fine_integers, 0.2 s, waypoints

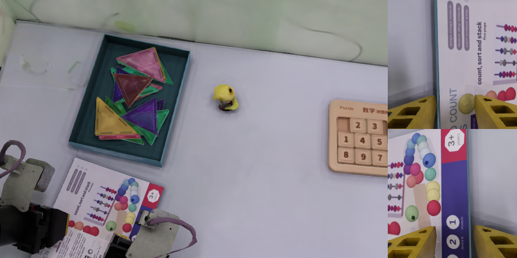R 144 103 19, 55 17 -81, -20 -92 -33, 33. L 176 244 20, 33 -41 -85, -19 -91 36, 34. Camera 56 -2 817, 35 4 -94, 11 -99 0
14384,10313,1911,-27312,4135,-7931,3336,17601,24405,2047,26851,-1734,5188,3410

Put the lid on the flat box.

14424,10632,1916,-27325,4142,-7829,3428,17607,24408,2145,26871,-1811,5261,3426
